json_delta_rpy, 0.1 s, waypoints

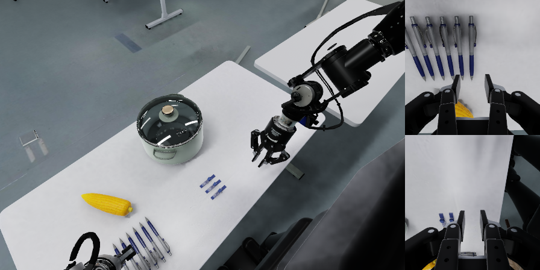R 290 -124 111, -1 37 -93, -100 -2 1, 23. L 332 378 87, 25 1 -97, -1 100 0, 39. Camera 166 219 725, 43 -36 -83, -64 -77 0

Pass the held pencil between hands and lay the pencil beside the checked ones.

{"done": true}
